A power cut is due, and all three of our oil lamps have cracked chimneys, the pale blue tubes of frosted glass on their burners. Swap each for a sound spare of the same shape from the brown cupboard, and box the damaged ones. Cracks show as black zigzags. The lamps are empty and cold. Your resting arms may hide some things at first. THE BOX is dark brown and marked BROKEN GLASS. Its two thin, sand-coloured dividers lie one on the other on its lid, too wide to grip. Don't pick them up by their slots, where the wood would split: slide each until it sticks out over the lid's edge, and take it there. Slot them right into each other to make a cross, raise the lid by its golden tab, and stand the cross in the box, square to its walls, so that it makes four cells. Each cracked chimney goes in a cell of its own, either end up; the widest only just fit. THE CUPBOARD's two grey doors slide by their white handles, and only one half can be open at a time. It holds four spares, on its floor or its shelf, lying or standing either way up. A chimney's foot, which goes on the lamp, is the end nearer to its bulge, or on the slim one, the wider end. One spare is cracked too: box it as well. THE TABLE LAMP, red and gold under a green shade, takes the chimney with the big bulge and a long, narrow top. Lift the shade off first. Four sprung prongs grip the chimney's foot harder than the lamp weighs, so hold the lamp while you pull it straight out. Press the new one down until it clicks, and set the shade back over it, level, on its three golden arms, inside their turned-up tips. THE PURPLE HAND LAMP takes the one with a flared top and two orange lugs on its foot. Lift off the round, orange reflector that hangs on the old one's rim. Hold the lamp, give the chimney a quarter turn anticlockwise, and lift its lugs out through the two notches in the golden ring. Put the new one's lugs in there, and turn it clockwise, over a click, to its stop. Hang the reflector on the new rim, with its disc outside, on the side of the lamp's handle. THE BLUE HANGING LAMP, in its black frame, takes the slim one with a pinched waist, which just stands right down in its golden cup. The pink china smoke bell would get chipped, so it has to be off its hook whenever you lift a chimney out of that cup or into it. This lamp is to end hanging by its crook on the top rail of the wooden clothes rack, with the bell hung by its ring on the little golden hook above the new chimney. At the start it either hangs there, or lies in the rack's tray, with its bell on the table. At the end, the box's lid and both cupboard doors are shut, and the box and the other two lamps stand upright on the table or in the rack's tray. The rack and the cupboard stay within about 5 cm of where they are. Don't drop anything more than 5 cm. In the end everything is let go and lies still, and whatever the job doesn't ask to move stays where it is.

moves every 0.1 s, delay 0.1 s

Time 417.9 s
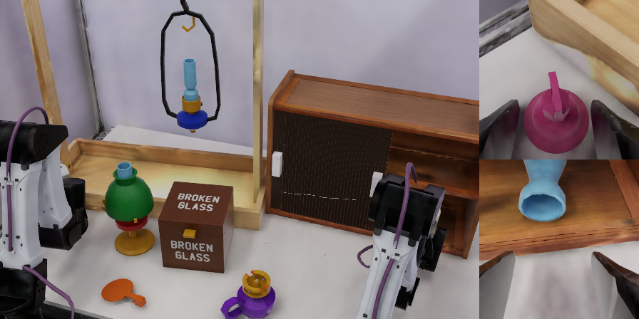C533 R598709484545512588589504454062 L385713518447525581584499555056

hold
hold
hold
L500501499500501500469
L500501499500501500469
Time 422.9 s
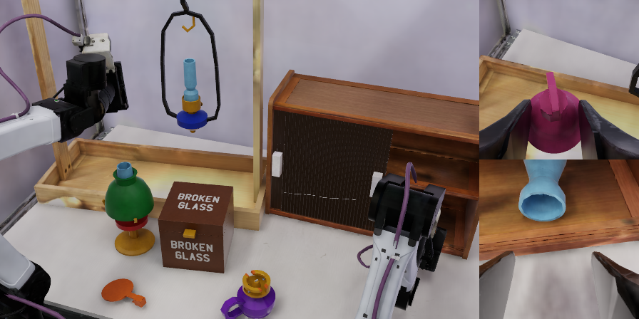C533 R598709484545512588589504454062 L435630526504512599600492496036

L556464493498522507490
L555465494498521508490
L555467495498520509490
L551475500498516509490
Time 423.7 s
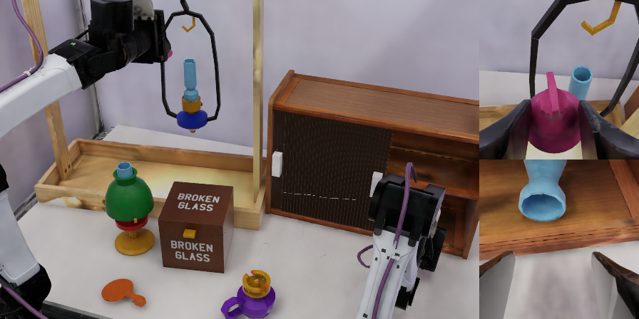C533 R598709484545512588589504454062 L459608526527511596596496473036

L517512518498505506490
L515510521499504505490
L515509520500505504490
L510507517500504504490
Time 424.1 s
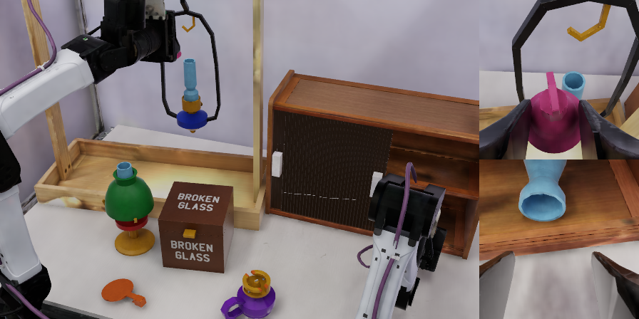C533 R598709484545512588589504454062 L463610532528514595596498472036

L509506515500504503490
L509503514501504503490
L510503514501504503490
L509505513501503503490
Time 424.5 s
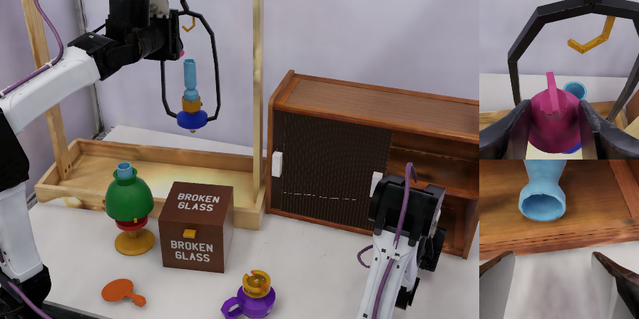C533 R598709484545512588589504454062 L464610535528514595596498472036

L510507513501503503490
L509506513501503503490
L509503514501503502490
L508501513502504502490
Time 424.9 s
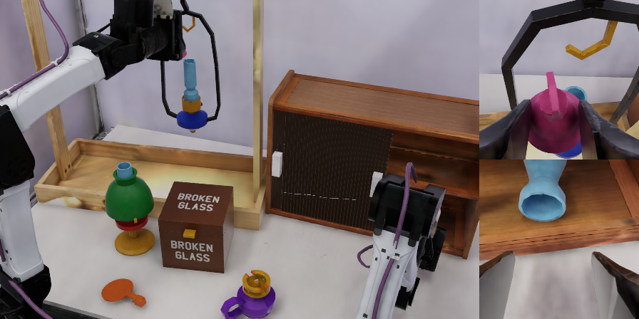C533 R598709484545512588589504454062 L465612537528515595596499472036

L507501510502504502490
L507503507501504502490
L507502506502503502490
L507502505502503502490
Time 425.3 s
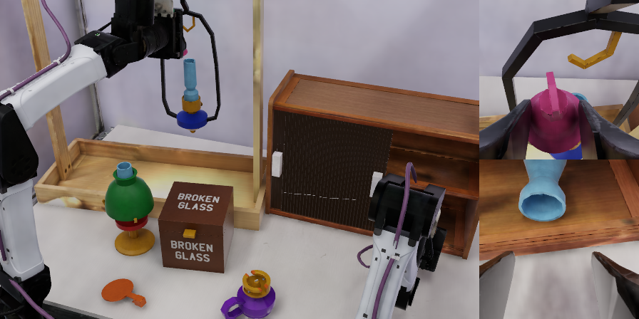C533 R598709484545512588589504454062 L466612538529515595596499471036

L506502505501503502490
L504500504
L502499502
L500497501
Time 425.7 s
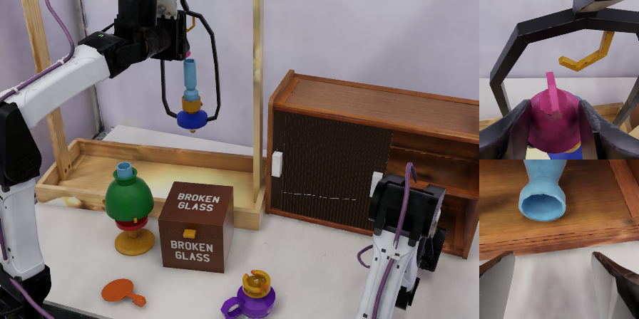C533 R598709484545512588589504454062 L467613539531515594595501468036

L500496499
L499497499
L499497499
L499498499
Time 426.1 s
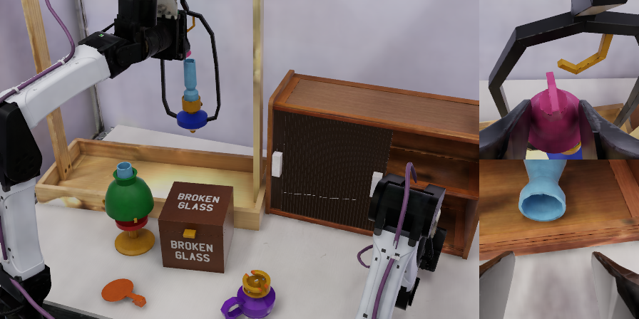C533 R598709484545512588589504454062 L467613540531515594595501468036

L499498499
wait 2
L500499502
L501500505501500500490
L501500508501501500490
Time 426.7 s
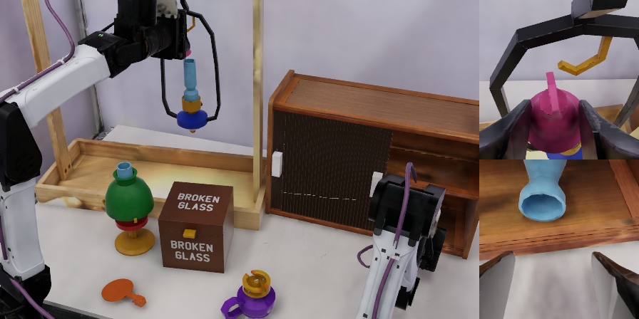C533 R598709484545512588589504454062 L467611539531514594595501468036

L502504511
L503506511500502501490
L505507511500503502490
L506507510500503502490
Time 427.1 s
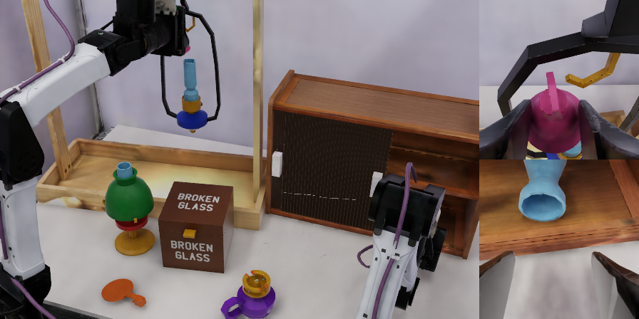C533 R598709484545512588589504454062 L467611542532513594595501468036

L505505508500503502490
L504505506
L503505503
L503504503
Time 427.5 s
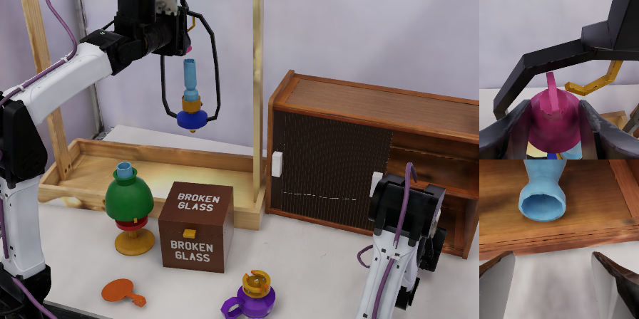C533 R598709484545512588589504454062 L467612543533513593594501466036

L503504503
L502504503
L502505502
L501504502
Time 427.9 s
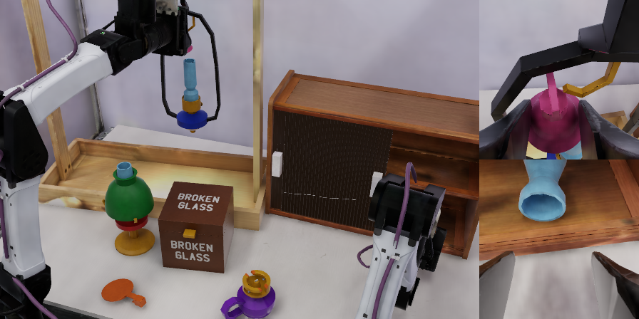C533 R598709484545512588589504454062 L468612544534513593594502466036

L501503501
L501502501
L500502500
hold
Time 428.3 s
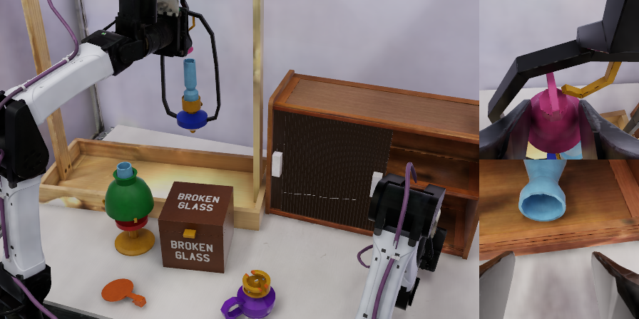C533 R598709484545512588589504454062 L468613544534513593594502465036

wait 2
L501501500
L502501500501501500490
L505501500
L507501499
L508504498
L509505498
